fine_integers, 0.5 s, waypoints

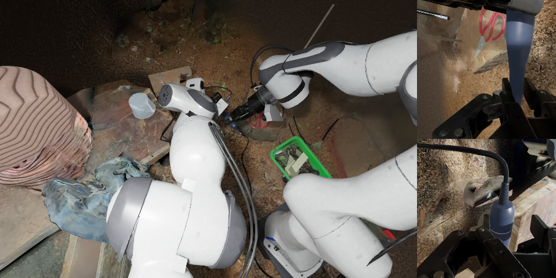R 453 -319 415, 17 70 -69, -4 70 71, 52. L 543 -315 404, 5 -64 -77, -6 77 -64, 21. Camera 116 -2 1186, 37 -23 -90, -52 -85 0
45252,-31918,41450,476,27343,11468,5192,54327,-31451,40360,-1173,29247,-10586,2121

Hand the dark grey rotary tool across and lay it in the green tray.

46146,-31326,40190,792,27386,11353,1211,54325,-31389,40373,-1201,29282,-10566,40
